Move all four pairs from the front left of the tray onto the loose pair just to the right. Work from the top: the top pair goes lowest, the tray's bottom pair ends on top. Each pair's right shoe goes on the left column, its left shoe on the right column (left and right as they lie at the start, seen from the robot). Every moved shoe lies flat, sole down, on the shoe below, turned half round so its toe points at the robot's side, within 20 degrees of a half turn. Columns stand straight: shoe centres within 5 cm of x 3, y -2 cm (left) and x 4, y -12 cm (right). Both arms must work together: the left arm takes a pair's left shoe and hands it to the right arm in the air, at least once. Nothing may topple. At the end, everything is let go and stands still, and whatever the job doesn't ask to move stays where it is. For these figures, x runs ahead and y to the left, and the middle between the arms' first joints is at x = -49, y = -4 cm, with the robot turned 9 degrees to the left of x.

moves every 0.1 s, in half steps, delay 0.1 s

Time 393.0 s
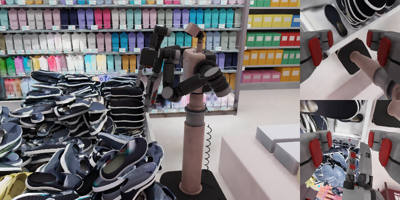C521 R491639694483592466596523514092e511585774 L498665666484593533545477586085e527622608

R509482477500482502500e512468499
R502496496e501482510
hold
hold
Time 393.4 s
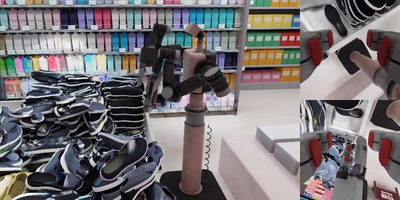C521 R493636690487592463594524525092e513580773 L498665666484593533545477586085e527622608

hold
L498506504500496500500e502504502
L491522511502490496500e506518503
L484546518507482491500e512536503
L477570524507474489500e518554504
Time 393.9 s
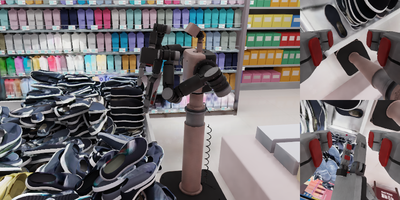C521 R493636690487592463594524525092e513580773 L496670669484593534538474589085e529627608

L471592525507468489500e525564507
L467610523505466489500e533572508
L468622517503466490500e541574511
L473632509499466492500e549576510
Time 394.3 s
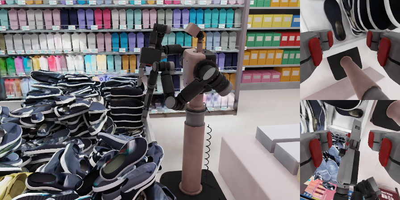C521 R493636690487592463594524525092e513580773 L489689673482592534515468594085e535639609

L484634502496470496500e553572510
L492628499496476500500e559568509
L500618498494482501500e559560511
L506602499494486503500e555550510
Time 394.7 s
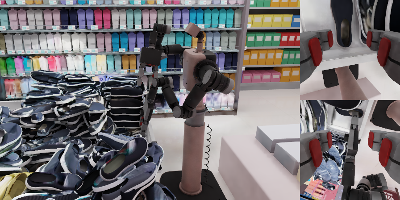C521 R493636690487592463594524525092e513580773 L484716674476593528495470595085e546654612

L512580501496490504500e549540508
L514558502496494504500e538528506
L508534501e524516503
L504512500e508506501
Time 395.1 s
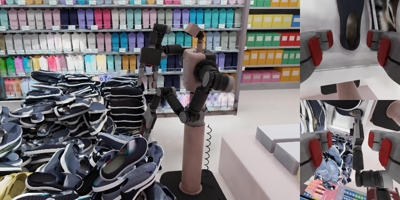C521 R493636690487592463594524525092e513580773 L486731674472593523489473596085e555661613

hold
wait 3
L498510504
L495520508502500500500
L495524506504502500500
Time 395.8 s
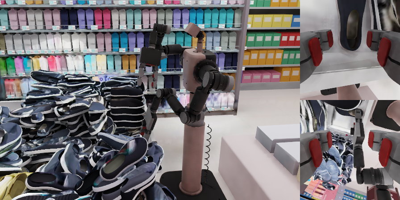C521 R493636690487592463594524525092e513580773 L486733675472593523489473596085e556662614

L495524506e517508514
L493524505e514506522
L495522509502498498500
L495522506
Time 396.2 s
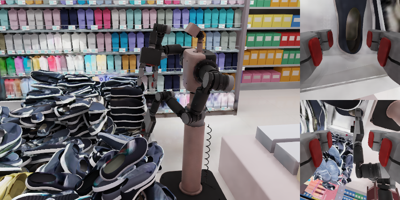C521 R493636690487592463594524525092e513580773 L484739676471593525489471595085e558663615

L493524505
L493524505
L493522505
L496512500500500500460
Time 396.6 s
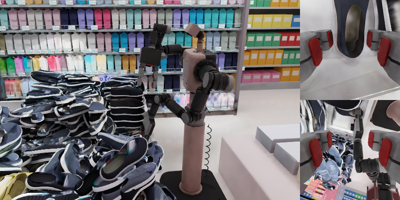C521 R493636690487592463594524525092e513580773 L483744677472593525489471595085e558663615

L499502492500500500460
L500498486500500500460
L500498482500500500468e508504501
L498498486500502500470e508504503
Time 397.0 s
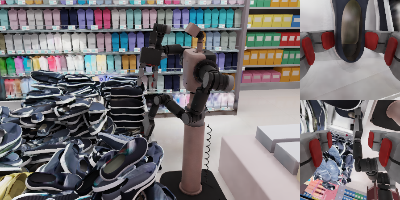C521 R493636690487592463594524525092e513580773 L482744676472592525489471595037e559663615

L499500490500500498471
L501500492500500500472
L501500494500500500472
L491478495514496504490
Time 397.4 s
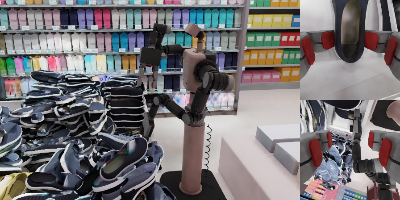C521 R493636690487592463594524525092e513580773 L482744674472593525490471595035e560664614

L485458494527492507490
L489438491522494500490
L493418491513496493490
L490398497507500491490
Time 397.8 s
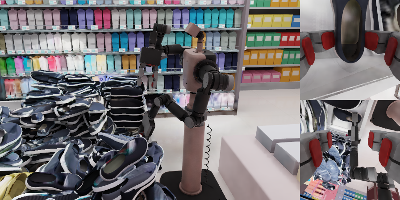C521 R493636690487592463594524525092e513580773 L481732671471588538486457589035e560664609

L492392497503502488490
L510394501501504492490
L528398503500506498490
L533402494500516504490
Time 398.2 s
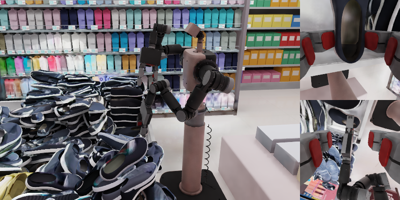C521 R493636690487592463594524525092e513580773 L484709671479589539485457589034e548655610

L532404481499524508490
L520404468497528508490e451450472
L502402460495532509490e443432466
L499400454495534511490
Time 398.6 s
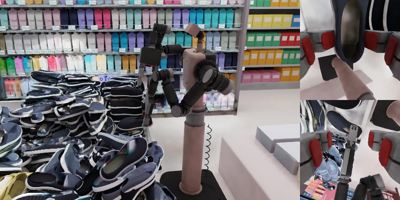C521 R493636690487592463594524525092e513580773 L489689665483589542507459591034e539645608

L499398456497534512490
L499400456499532512490
L499400456499532510490
L500412462499530510490
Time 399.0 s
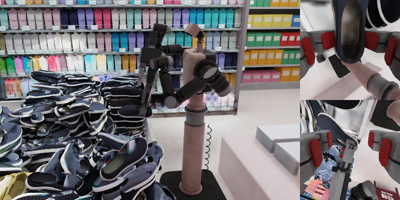C521 R493636690487592463594524525092e513580773 L490670657486589544531461587034e531631603

L499424470499526510490
L501452490495528511490
L501474506492532513490
L504490517490532515490
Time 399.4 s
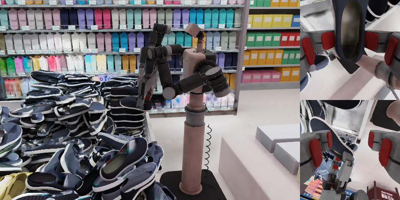C521 R493636690487592463594524525092e513580773 L490657653490589544556469577034e527618599

L506498523490530515490
L505502525492532515490
L505504525492530517490
L505504525494530517490
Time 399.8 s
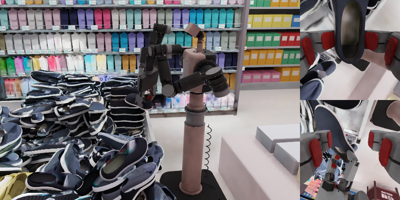C521 R493636690487592463594524525092e513580773 L491656657489591540574480565034e526616601

L506504523496530516490
L503502512497516510490
L503502512497514508490e500504516
L502502516497520510490e500506518
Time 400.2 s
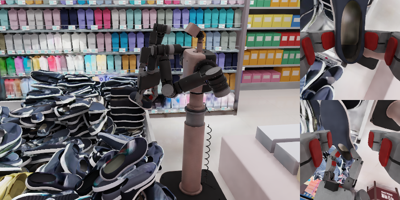C521 R493636690487592463594524525092e513580773 L492657661487591540586490550034e526616603

L504502517499520510490
L504498515499516510490
L502496514499512508490
L503496512499512506490
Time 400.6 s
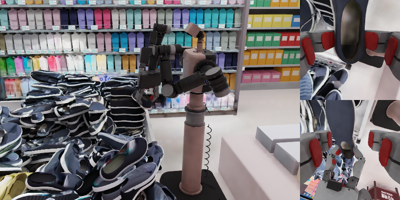C521 R493636690487592463594524525092e513580773 L493657665486590540593498538034e526617605

L503496510499510506490
L501496506500506504490
L502486518501518508490
L505474531502528516490
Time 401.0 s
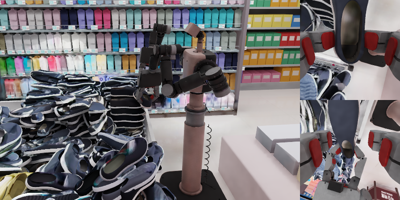C521 R493636690487592463594524525092e513580773 L493655668485590542596503528034e526617606

L504484519501516510490
L502496504
hold
hold
